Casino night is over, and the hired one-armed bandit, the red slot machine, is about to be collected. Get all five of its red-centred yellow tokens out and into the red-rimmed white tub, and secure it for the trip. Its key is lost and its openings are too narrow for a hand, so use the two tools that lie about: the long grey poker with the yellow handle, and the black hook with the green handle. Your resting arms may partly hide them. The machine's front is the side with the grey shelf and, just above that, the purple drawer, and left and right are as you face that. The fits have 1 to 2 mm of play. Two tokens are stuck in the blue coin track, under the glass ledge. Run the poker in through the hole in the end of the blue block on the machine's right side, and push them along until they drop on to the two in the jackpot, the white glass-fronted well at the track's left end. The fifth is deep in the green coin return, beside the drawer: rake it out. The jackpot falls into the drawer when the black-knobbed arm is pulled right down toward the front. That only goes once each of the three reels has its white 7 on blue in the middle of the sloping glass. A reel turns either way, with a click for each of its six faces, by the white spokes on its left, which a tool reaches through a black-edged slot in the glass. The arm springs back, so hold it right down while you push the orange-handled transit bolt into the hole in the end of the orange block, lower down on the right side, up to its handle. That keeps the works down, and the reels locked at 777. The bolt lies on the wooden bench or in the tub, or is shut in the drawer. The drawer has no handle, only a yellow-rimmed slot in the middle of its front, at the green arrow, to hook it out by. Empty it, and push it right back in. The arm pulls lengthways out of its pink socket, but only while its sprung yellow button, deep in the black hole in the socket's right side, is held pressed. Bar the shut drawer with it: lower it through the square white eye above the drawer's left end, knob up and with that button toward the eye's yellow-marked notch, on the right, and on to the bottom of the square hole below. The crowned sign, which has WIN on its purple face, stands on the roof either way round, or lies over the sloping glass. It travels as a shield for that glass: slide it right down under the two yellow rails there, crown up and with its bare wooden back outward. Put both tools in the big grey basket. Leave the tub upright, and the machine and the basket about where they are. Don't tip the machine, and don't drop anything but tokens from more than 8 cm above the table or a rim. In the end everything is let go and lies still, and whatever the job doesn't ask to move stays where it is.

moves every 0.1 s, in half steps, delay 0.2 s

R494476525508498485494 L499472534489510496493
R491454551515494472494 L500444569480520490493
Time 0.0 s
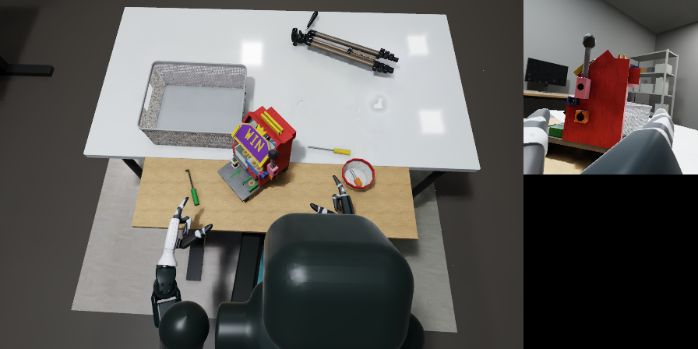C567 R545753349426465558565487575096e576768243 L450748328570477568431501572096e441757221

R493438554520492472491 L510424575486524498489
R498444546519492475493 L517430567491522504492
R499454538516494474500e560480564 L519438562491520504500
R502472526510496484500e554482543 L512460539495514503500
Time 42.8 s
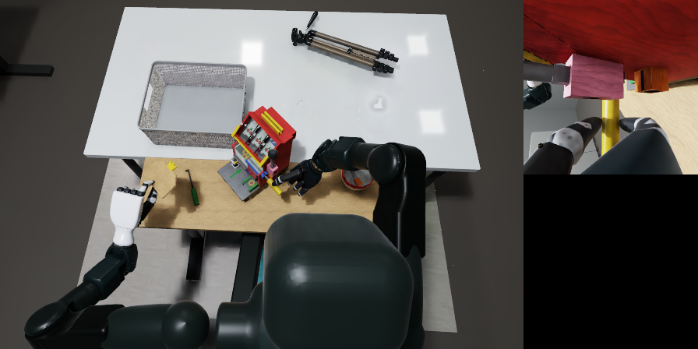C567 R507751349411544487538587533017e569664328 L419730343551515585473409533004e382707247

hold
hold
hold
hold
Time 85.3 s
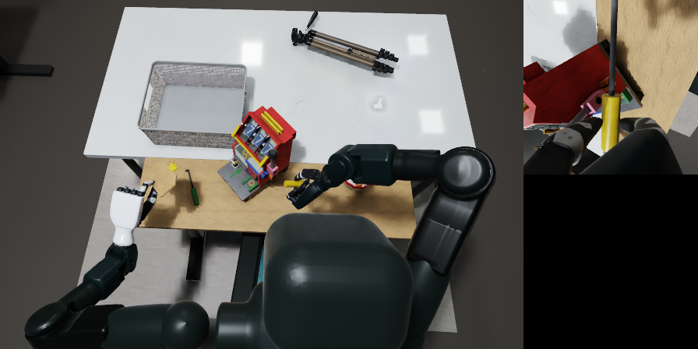C567 R521728341467582547497549413016e591645315 L419730343551515585473409533004e382707247

R528554475485502483490
R520538481489500487490
R522544481488500488490
R528554480484500486490
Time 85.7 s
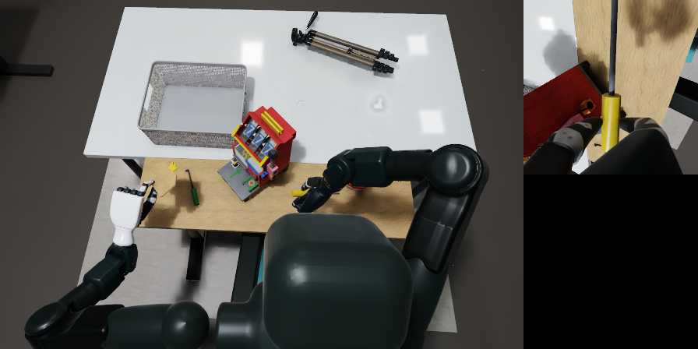C567 R527737337476588541500542409016e588646317 L419730343551515585473409533004e382707247

R535568476482502482490e468522520
R522546485489500487490e469510513
R514542484490498489490
R520554481487498486490
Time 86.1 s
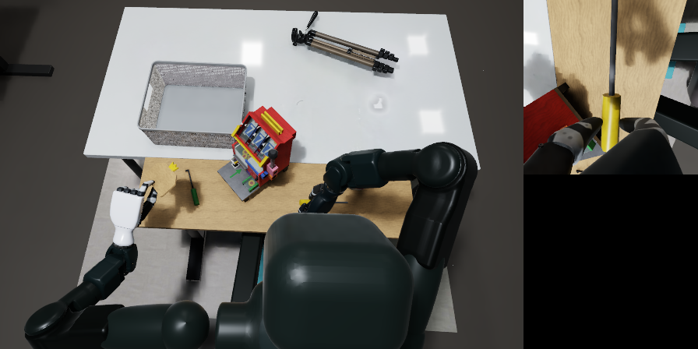C567 R534747333486594532503533406016e585650320 L419730343551515585473409533004e382707247

R533568477482498482490
R520548481488498488490
R519548484489498487490
R527556482487496482490
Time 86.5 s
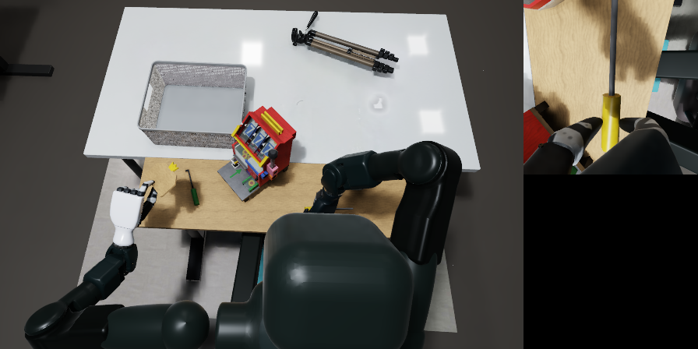C567 R538756331494597525507525403016e581655323 L419730343551515585473409533004e382707247

R532568480483496479490
R520548481488498488490
R514552484490496489490
R522562485489496487490
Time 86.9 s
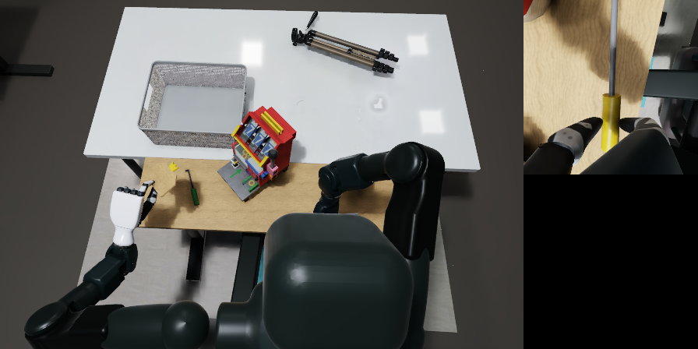C567 R543766328504599517510516402016e577662326 L419730343551515585473409533004e382707247

R515558486490496489490
R506554486493498495490
R500552491
R501544493
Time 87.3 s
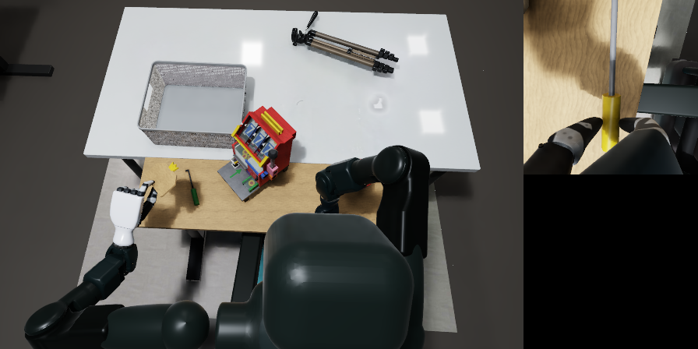C567 R547776327511599512513511401016e574670329 L419730343551515585473409533004e382707247

R499534494
R497518495
R498508496
R499504498500500500524
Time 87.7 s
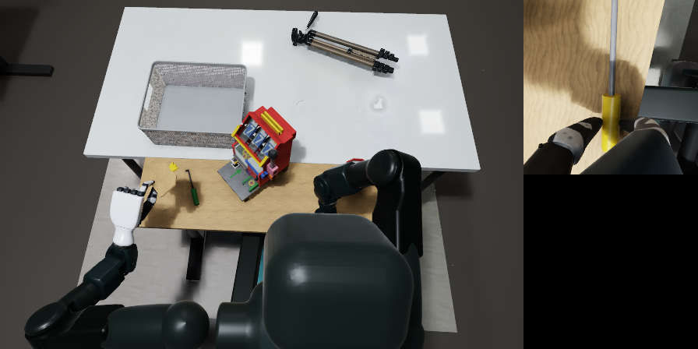C567 R547782326511599511513509401016e573677330 L419730343551515585473409533004e382707247

R500502500500500500524
R500502500500500500514
R500502500500500500506
hold
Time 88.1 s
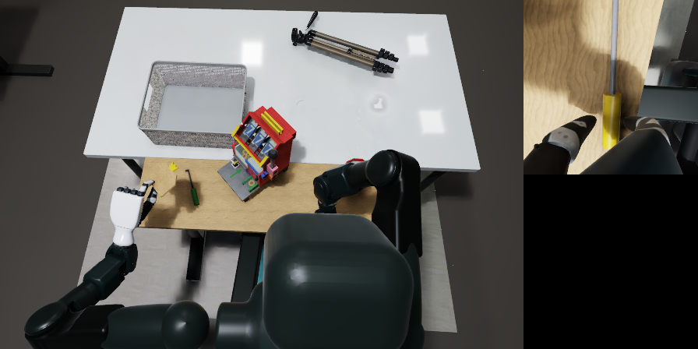C567 R547783326511599511513509401028e573677330 L419730343551515585473409533004e382707247

hold
hold
R500480500
R500458500
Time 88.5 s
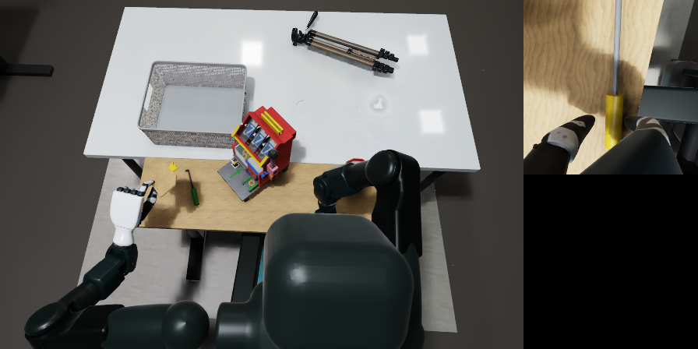C567 R547783326511599511513509401030e572677330 L419730343551515585473409533004e382707247

R499442503
R500436509
R500458509
R500478509
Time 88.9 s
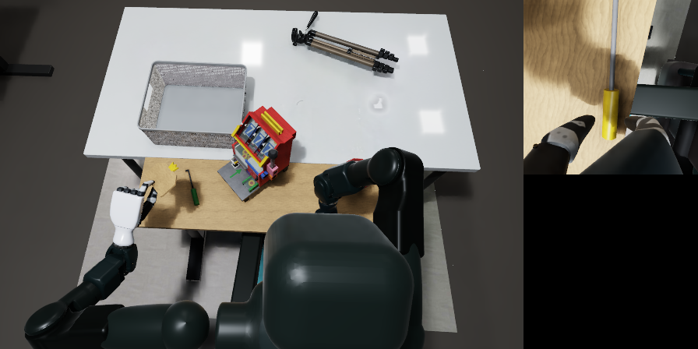C567 R547779324511599510515508401030e573673329 L419730343551515585473409533004e382707247

R500490504
R500494500
R500496500
R500496500
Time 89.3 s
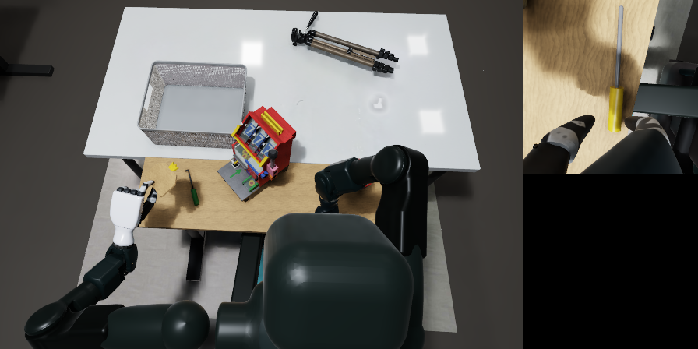C567 R547774326511599511515509402030e573669329 L419730343551515585473409533004e382707247

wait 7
R514488511501516497500
R529476524503530496500
R541468538505536497500
R543466543505540497500
R546468549507540496500
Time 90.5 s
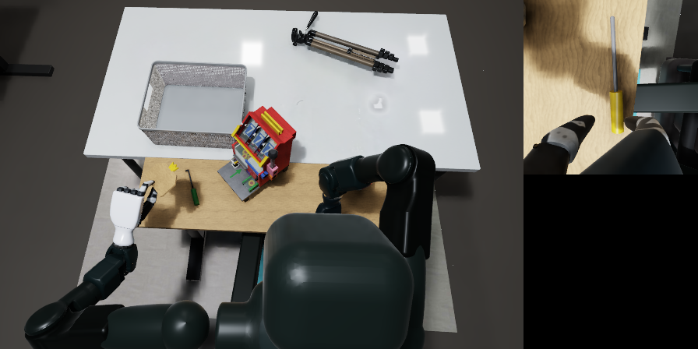C567 R549771327514599509502509400030e577667328 L419730343551515585473409533004e382707247

R547468551508538498500
R547468551508538498500
R548468552508540498500
R549470554507540501496
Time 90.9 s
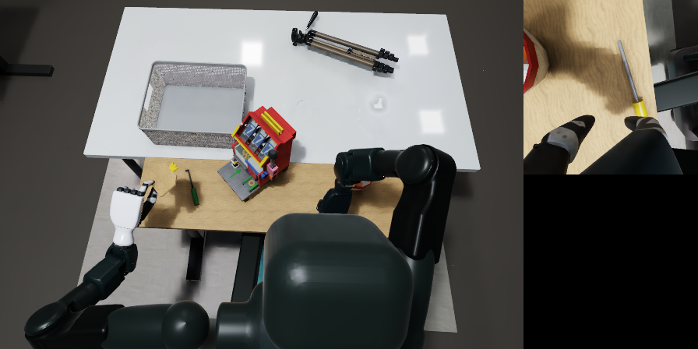C567 R556765336517598508475512404030e585663325 L419730343551515585473409533004e382707247

R549474556507540501500
R550480558507540501500e523492489
R548484557508538503500e519498493
R544488559508536503500
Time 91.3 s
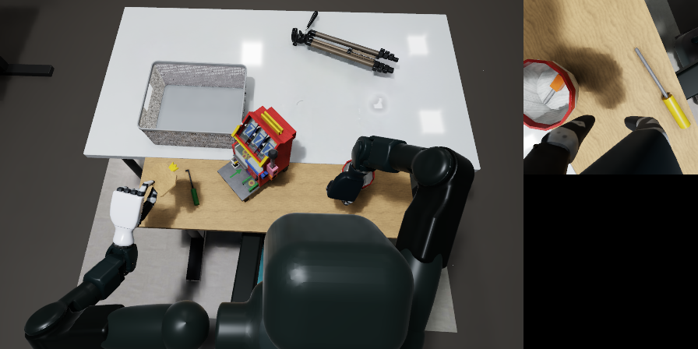C567 R565759346519598506450515415030e591661323 L419730343551515585473409533004e382707247

R541494556506538504500
R542508551504538503500
R542520544502538504500
R535532536499536503500
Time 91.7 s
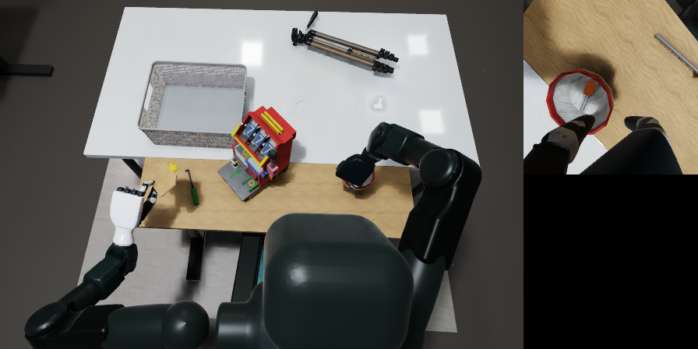C567 R572756358517598507429517432030e594662322 L419730343551515585473409533004e382707247

R531536527496532502500
R524536517496524502500
R516534510496518502500
R509532505496514500500
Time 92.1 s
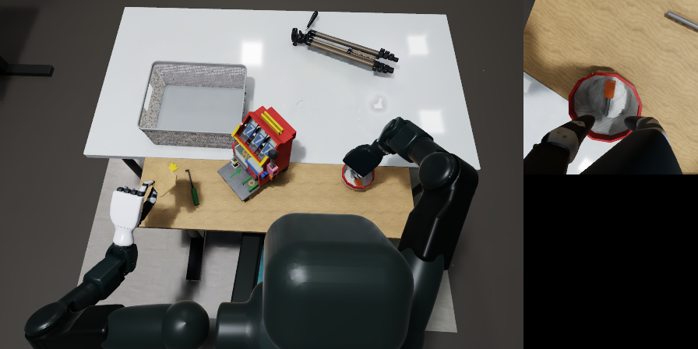C567 R579759366516599503414515451030e596668323 L419730343551515585473409533004e382707247

R506528504496510500500
R504524503496508500500
R504522503496508500500
R504524503497508499500
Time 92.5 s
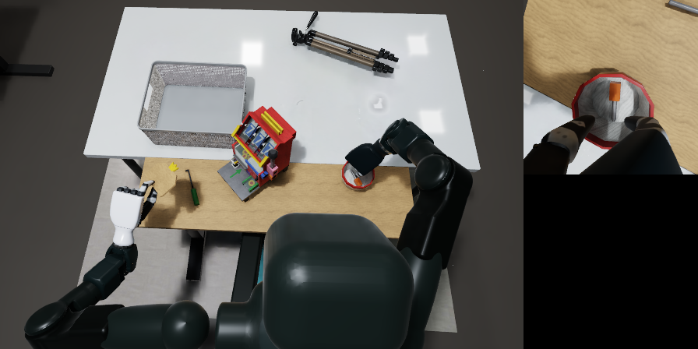C567 R581763368515599500410514459030e597673323 L419730343551515585473409533004e382707247

R504524503498508501500
R503520501498506501500
R504514498
R501508497
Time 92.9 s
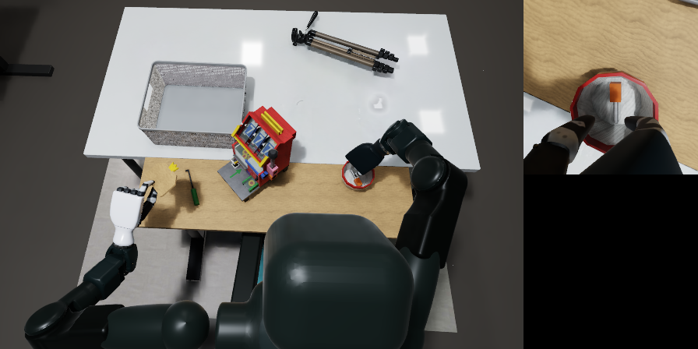C567 R581766369514599497407512464030e596677324 L419730343551515585473409533004e382707247

R502506499
R502506499
R501506497
R501506497
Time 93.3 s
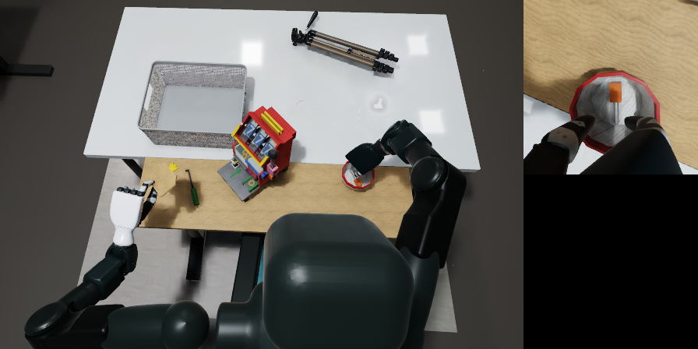C567 R581766369514599497407512465030e596678324 L419730343551515585473409533004e382707247

R501506497
R501506497
R501506497
R502506499
R502506499
R501506497
R501504497
R502504499
hold
R502504499
R503520496
R504536494
R503548492
R501552493
R500550496
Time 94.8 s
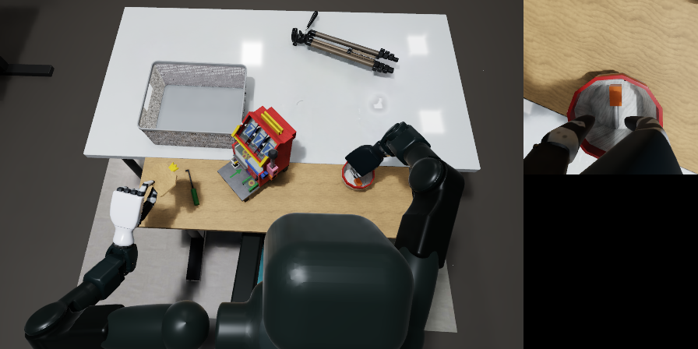C567 R582770369514599497407512465030e596680324 L419730343551515585473409533004e382707247

R498550496
R496544497
R496538497
R496532497
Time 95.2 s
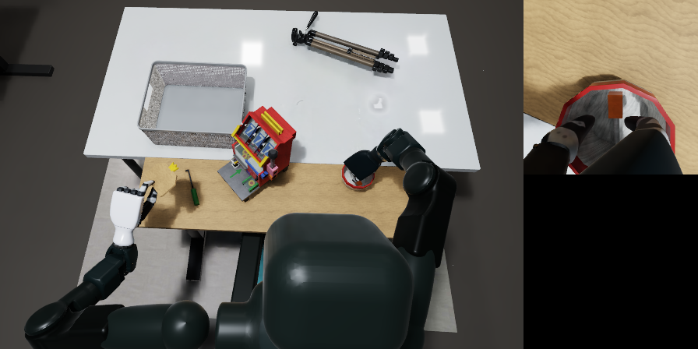C567 R582778368515599497407513466030e595686325 L419730343551515585473409533004e382707247

R496530495
R496520495
R496510497
R497504499500500500471
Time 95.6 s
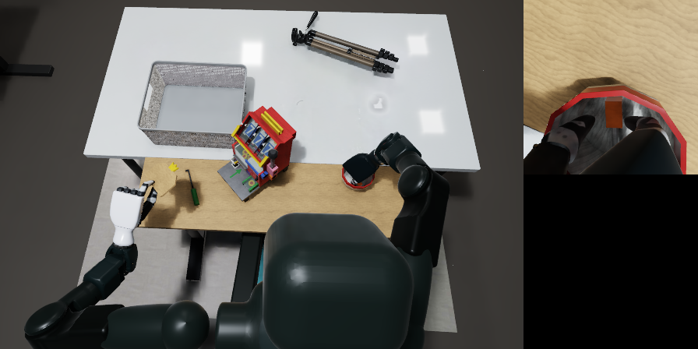C567 R582783368515599497407513466030e594691325 L419730343551515585473409533004e382707247

R498504501502500499471
R498502501500500500488
R498502501500500500488
R498502501500498500488
